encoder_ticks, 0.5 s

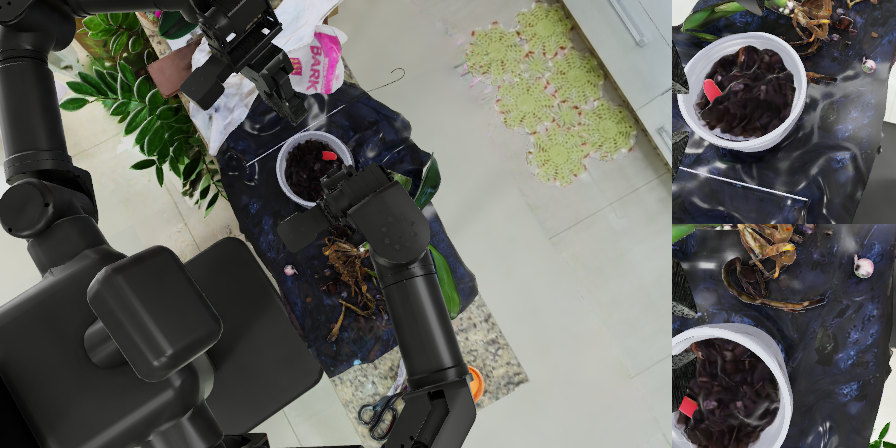R joints 68 -152 -80 -101 -12 -18 72, 391 40 152, 0 21 -98, 0 98 21, 26. L joints 80 110 97 -106 17 -37 -84, 396 199 200, 4 -38 -92, -25 89 -38, 28. Camera 271 -133 1198, 8 13 -99, 83 -55 0
2824,318,1138,896,1907,1838,2865,26,2961,3303,3152,839,2245,1627,1092,28

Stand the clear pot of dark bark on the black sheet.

2824,318,1138,896,1907,1838,2865,27,2978,3382,3120,871,2168,1502,1046,27
